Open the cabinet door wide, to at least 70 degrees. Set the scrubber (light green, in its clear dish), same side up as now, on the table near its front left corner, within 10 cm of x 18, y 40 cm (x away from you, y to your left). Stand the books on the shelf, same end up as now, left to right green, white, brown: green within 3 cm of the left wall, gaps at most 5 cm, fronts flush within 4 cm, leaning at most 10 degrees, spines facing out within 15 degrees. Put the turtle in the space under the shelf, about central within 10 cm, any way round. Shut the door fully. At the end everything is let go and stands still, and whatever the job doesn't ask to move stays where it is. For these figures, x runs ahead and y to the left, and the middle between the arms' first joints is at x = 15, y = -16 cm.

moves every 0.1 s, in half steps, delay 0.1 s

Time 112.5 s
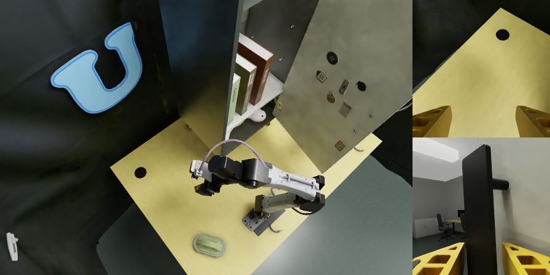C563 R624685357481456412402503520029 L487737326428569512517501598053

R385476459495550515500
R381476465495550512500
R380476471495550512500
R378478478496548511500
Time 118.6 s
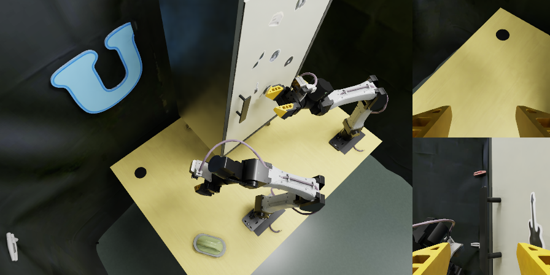C563 R550682379418453467464498593055 L487737326428569512517501598053

R502502496
R497506497
R496506498
R494506500
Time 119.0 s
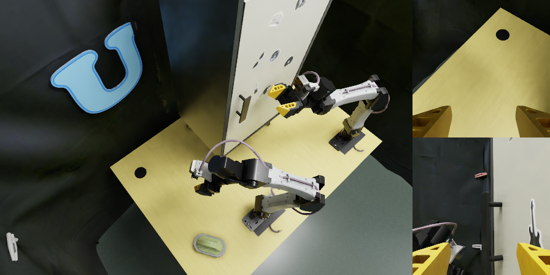C563 R551682379418453467464498593055 L487737326428569512517501598053

R496504498
R496504498
R496504501
R496504501
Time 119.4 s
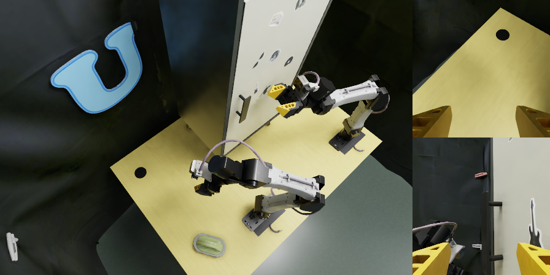C563 R551682379418453467464498593055 L487737326428569512517501598053

R497504500
R497504500
R497504500
R497504500
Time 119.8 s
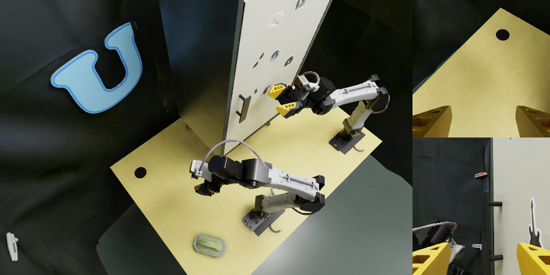C563 R551682379418453467464498593055 L487737326428569512517501598053

R497504500
R497504500
R496504498
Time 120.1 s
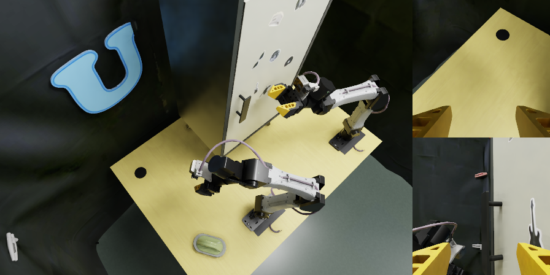C563 R551682379418453467464498593055 L487737326428569512517501598053

R496504498
R497502500
R497504500
hold
R497502500
done
